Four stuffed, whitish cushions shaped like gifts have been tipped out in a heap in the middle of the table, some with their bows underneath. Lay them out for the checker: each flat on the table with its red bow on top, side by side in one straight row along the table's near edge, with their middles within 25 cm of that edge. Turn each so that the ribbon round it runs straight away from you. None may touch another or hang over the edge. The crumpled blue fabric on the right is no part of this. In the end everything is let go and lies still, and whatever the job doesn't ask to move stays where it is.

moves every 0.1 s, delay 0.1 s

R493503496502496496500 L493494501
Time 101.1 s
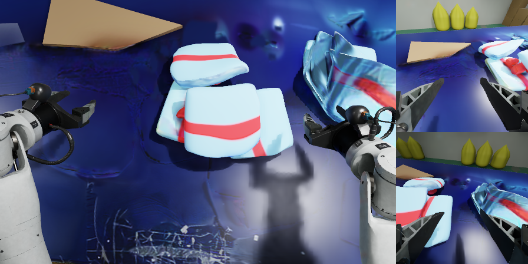C567 R568659335485557581598498519082e572645204 L419664344529560575594497467083e423656226

R486506492505492491500 L487488501
R474512483509485483489 L474478503
R466516476512480477489 L465471503
R461522470513479474494 L462468504e470490517
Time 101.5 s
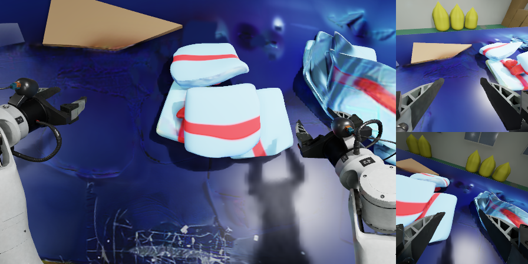C567 R561661331483549585592476532075e574641196 L413659344530560574594496466083e418655228

R460522470515479472500 L465470504e471489516
R458522470515480472500 L473477504
R459521471516481472500 L480483503
R458521472517482471500 L490492501
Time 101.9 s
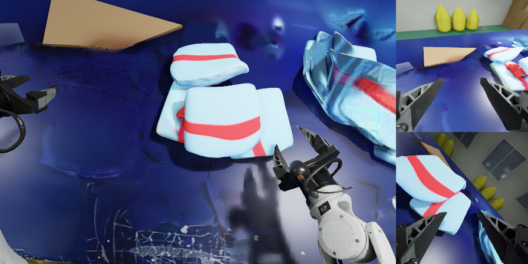C567 R546668320475534591560432542072e576631183 L401649344529560575594497466083e407651233

R459523473518484470500 L496497501
R457522476519486471500
R456522478519487471500 Le493497497
R459520486518490474500 Le493497496
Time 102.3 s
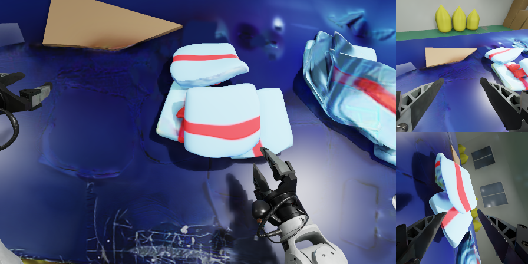C567 R529675309466519592513404524072e576629181 L399647345529560575594497467083e405650233

R462518493517493478500
R471512499512496485500
R478509501508498491500
R489503502504499496500
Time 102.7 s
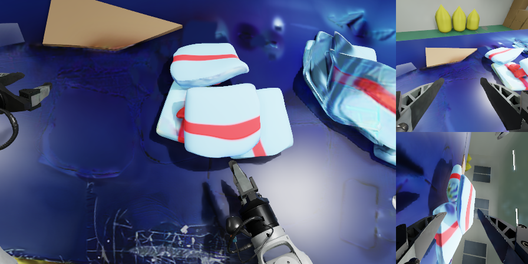C567 R516681306461509591482402502072e572635183 L399647345528560575594497467083e404650233

R497502501
hold
hold
hold
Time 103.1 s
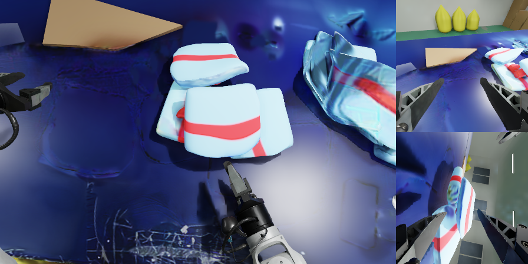C567 R514682306460508591480402500072e571637185 L399647345529560575594497467083e404650232

hold
R497498511
R493497520500500499500
R489498528
R486500532
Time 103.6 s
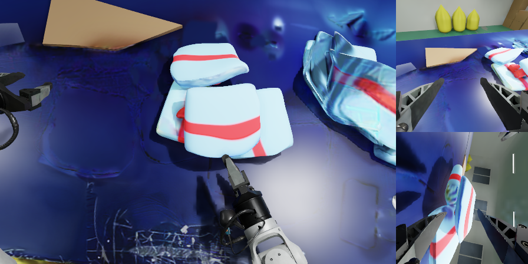C567 R512682311460508591480402500072e570639188 L399647345529560575594497467083e404650232

R488501529
R490501523
R494501513499500500460
R497500505500499500460
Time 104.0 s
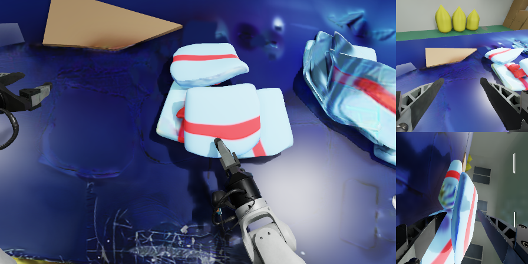C567 R508682321460509591479402500065e566645195 L399647345529560575594497467083e404650232

R498500500500499500460
R499501499500500500461
R499501499500500500470
R499501499500500500472
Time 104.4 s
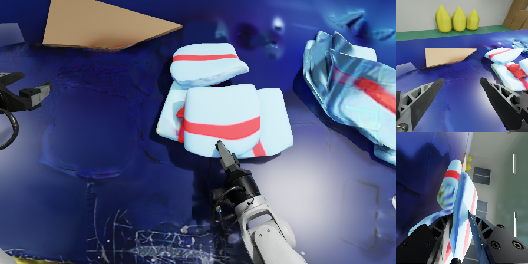C567 R507682322460508591479402500029e566645196 L399647345529560575594497467083e404650232

R500501499500500500472
R500501499500500500472
R500492499
R500484499
R501478500
R502478501
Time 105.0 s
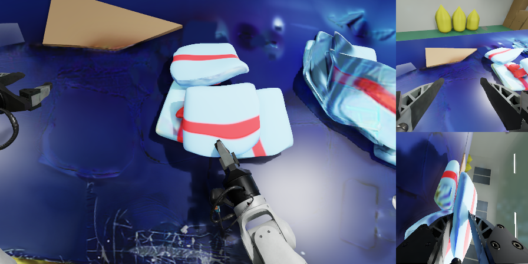C567 R507679322460509591480402501028e567645195 L399647345529560575594497467083e404650232

R501486500
R501494500
R502499500
R502499500
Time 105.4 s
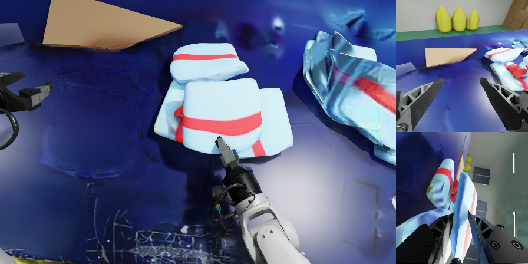C567 R507674322460509591480402500028e568644194 L399647345529560575594497467083e404650232

R502498500
R502498500
hold
hold
hold
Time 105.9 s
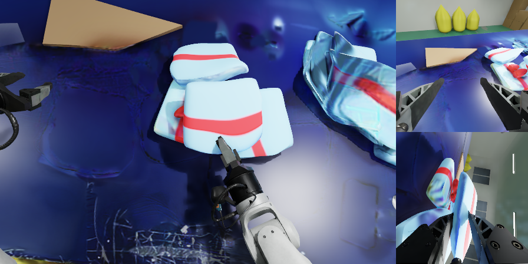C567 R507674322460508591480402500028e569643194 L399647345529560575594497467083e404650232

R493493497502499495490
R486486494504497491490
R470486488509492481490
R460490484513490471490
R455497483516488468490
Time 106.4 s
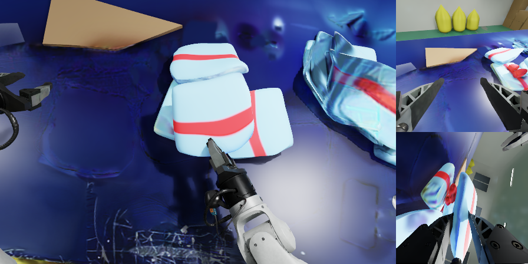C567 R499670318455508589458410488028e571643196 L399647345529560575594497467083e404650232

R454501483519486467490
R456505485520487466490
R457505487521487466490
R456504489523487467490
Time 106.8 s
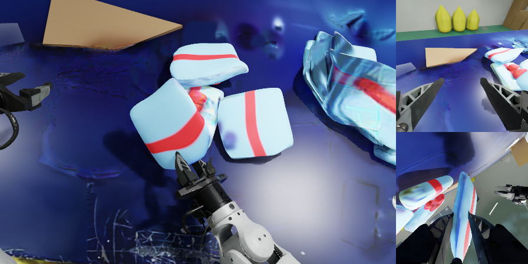C567 R481670310443508582427450454028e572644202 L399647345529560575594497467083e404650232

R457503490525487467490
R455501491526487469490
R454498493527487471490
R453498494528488472490e515490589
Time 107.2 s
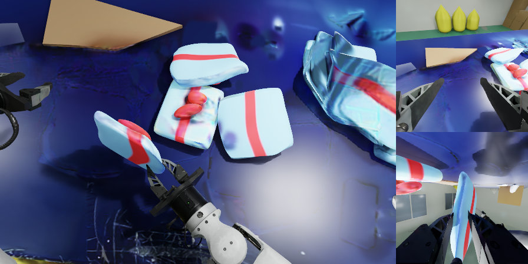C567 R464672305431508572429510431028e571645213 L399647345529560575594497467083e404650232

R452497494530487472490e513472623
R451501492535485467490e493454640
R448502491539483465490e469451627
R442500489543482466490e447451609
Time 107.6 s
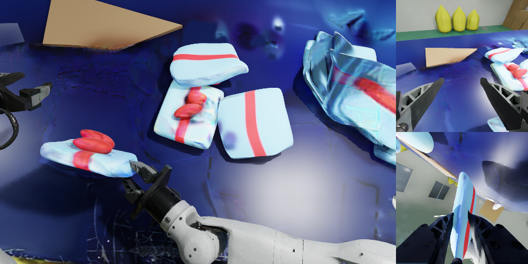C567 R446672302424507565450557435027e569639248 L399647345529560575594497467083e404650232

R444500490541483470490e436456581
R446503489536485476490
R447504489534487479490
R449509488531488482490e429477522
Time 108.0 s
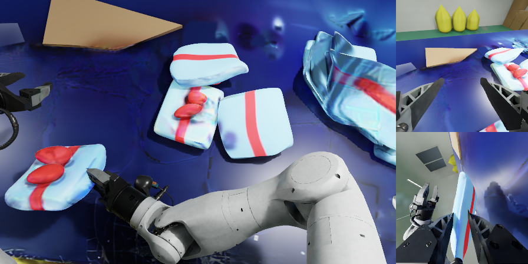C567 R424674297414507551492596473027e545624278 L399647345529560575594497467083e404650232

R451511488529489486490e431482511
R466514491521492490490
R477514493514495494490
R488516498507498497490
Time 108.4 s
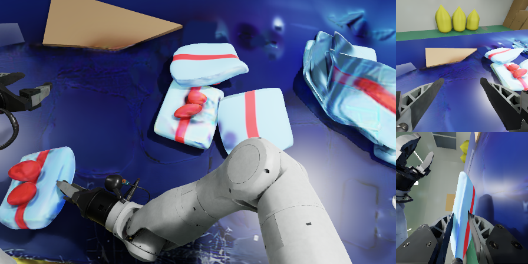C567 R409679293410506542511599508027e522618281 L399647345529560575594497467083e404650232

R493515496e478502494
R496508497e483498497
R495499496503498500490
R497496499
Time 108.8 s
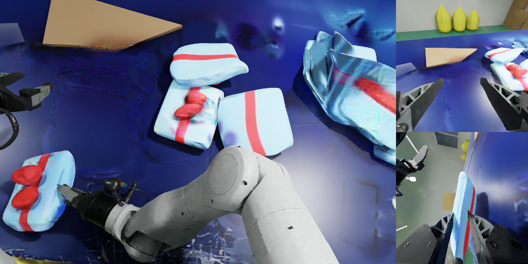C567 R407685292409507542513599511027e516620279 L399647345529560575594497467083e404650232

R496496499
R496496498
R496496498
R497497499
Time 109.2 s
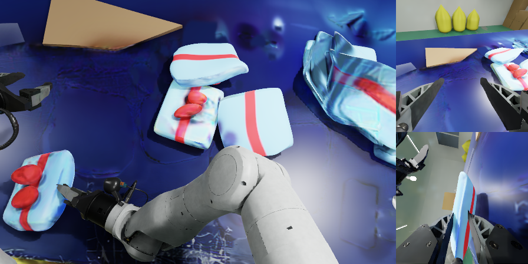C567 R407685292409507542513599512027e515620279 L399647345529560575594497467083e404650232

R498498500
hold
hold
hold
R499499500498500499540
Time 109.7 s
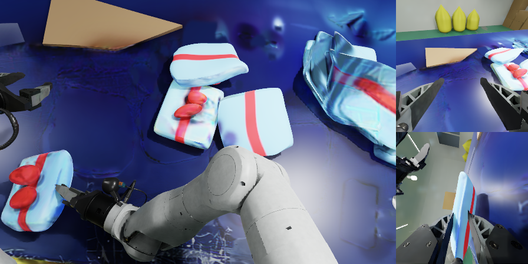C567 R406684292409506541512598512027e515619279 L399647345529560575594497467083e404650232

R498498500495500497540
R497497500494501496540
R497497500494501495524e489478507
R497498499494500495509e488477507
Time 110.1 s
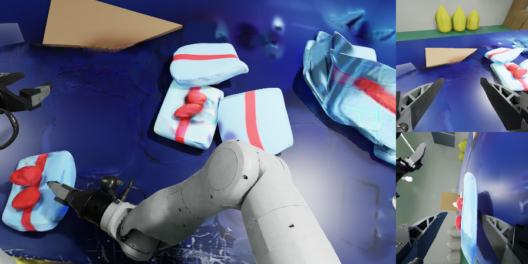C567 R406683293410513542517598506072e515615281 L399647345529560575594497467083e404650232

R497498498495499495500
R499503501493501494500
R497503500492501493500
R498504501491502493500
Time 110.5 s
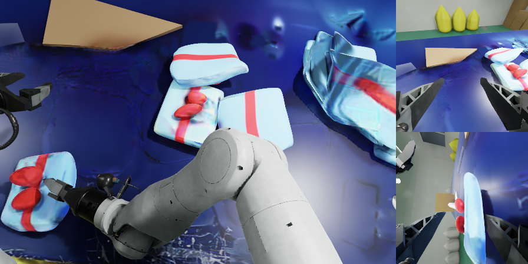C567 R405684293412524541525597498077e512608283 L399647345529560575594497467083e404650232

R498504501491502493500
R498505501491502492500
R498505501491502492500
R503510500493501494500e508502502
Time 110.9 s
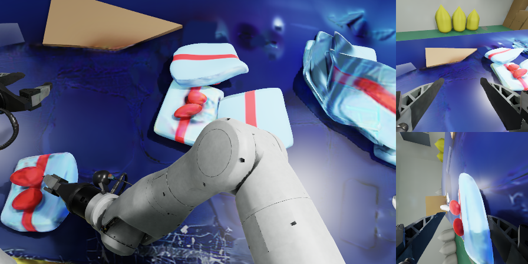C567 R404686294417539541536592485077e511603284 L399647345529560575594497467083e404650232

R507516499495500496500e511511500
R521517503496502498500
R529512502
R531509500
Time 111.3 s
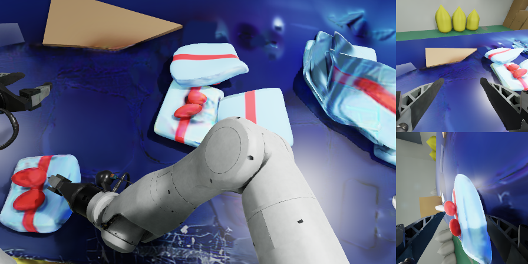C567 R407690294419544538540590481077e514604285 L399647345529560575594497467083e404650232

R529505500
R518502502
R509502502
R504502502
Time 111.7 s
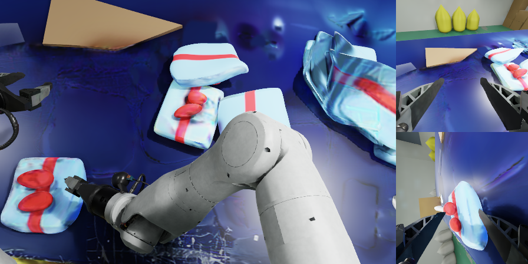C567 R415692294419545538540589481077e519604287 L399647345529560575594497467083e404650232

R504502502
R504502502
R504502502
R503501502
R502501501
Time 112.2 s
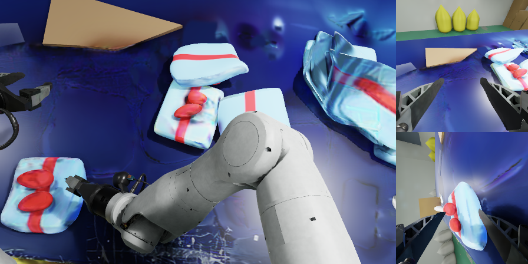C567 R416692294419545538540589480077e520604287 L399647345529560575594497467083e404650232

hold
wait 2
R503490500
R506480500
R511468501
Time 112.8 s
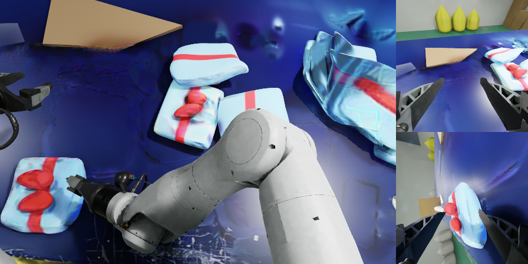C567 R417690294420546538541589480077e522601287 L399647345529560575594497467083e404650232

R515461500500501501500
R530466503493505505500
R543475505486509509500e550483501
R554483508482512511500e560488495
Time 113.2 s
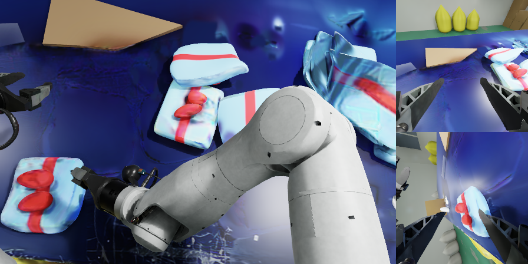C567 R427676295419545539535589471077e534592289 L399647345529560575594497467083e404650232

R558485506480513513500
R562488508477514514500
R561490507477514514500
R562492508477515514500
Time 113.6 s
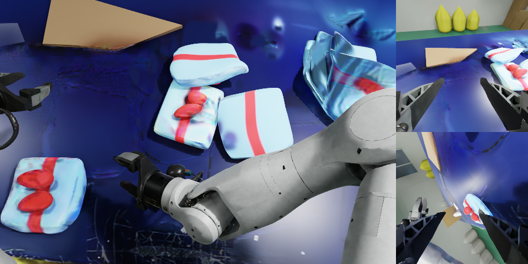C567 R451670299419542540510578439077e561588284 L399647345529560575594497467083e404650232

R561493508477515514500
R561494509477514514500
R562494509476514515500
R563495510476515515500
